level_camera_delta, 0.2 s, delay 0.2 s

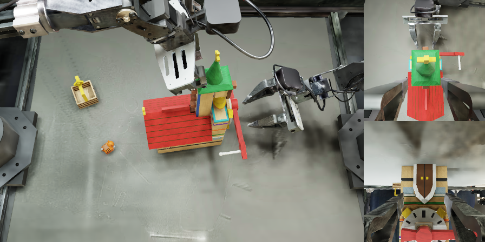R 162 770 341, -86 50 -12, 14 0 -99, 54. L 32 543 325, 49 87 7, 14 1 -99, 46. Camera 839, 0 92 38, 100 0 0

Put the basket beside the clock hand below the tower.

R500500500500500500501 L449488494509510506487
